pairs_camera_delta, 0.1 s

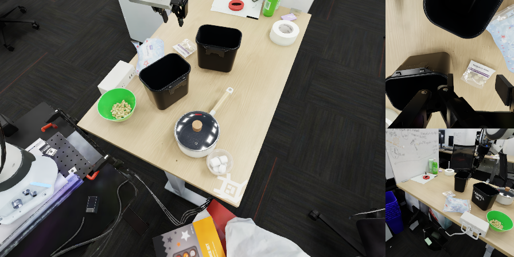R -66 -373 727, 15 31 94, -91 -34 26, 55. Camera 781, -1 -45 -89

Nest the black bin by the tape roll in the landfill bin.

position x=+20 y=-17 z=+27 rotation rx=-0.5 ry=-1.6 rz=-2.5 grip=-4
